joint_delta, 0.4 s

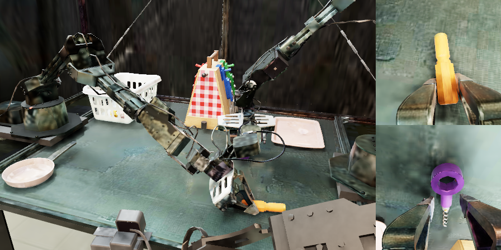R joints -5 10 37 -19 40 -98, 78 -144 20, 20 5 -98, -28 96 -1, 31. L joints -22 58 -35 51 34 -68, -172 -205 14, 16 -75 -65, -98 -21 1, 21. Camera -727 -251 432, 87 29 -40, 32 -95 0

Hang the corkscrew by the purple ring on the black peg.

R500510501496490504501 L500500500500498500479
